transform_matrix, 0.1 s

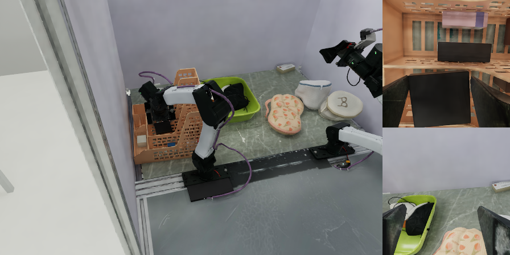R 195 -274 414, 98 10 19, 15 -96 -23, 90. L 284 444 104, 62 -5 -78, -3 -100 4, 76. Camera -667 522 923, 72 -17 -67, -23 -97 -1
right matrix: -0.159 0.147 0.976 0.195 -0.249 -0.963 0.105 -0.274 0.955 -0.227 0.190 0.414; gripper: 0.090
left matrix: 0.782 -0.034 0.622 0.284 0.000 -0.999 -0.054 0.444 0.623 0.042 -0.781 0.104; gripper: 0.076

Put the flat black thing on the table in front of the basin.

right matrix: -0.160 0.148 0.976 0.194 -0.249 -0.963 0.105 -0.274 0.955 -0.226 0.191 0.414
left matrix: 0.773 -0.038 0.633 0.283 -0.002 -0.998 -0.058 0.441 0.634 0.044 -0.772 0.124; gripper: 0.036
